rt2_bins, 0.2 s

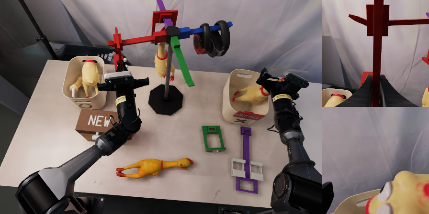R 534 -421 289, 95 -17 -25, -23 -94 -24, 99. L 448 166 382, 96 28 -1, 27 -96 -6, 8. Camera 53 10 902, 44 2 -90, 9 -100 2

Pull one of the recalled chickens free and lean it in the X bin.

0 124 130 127 128 132 128 1 128 127 128 126 128 127 255
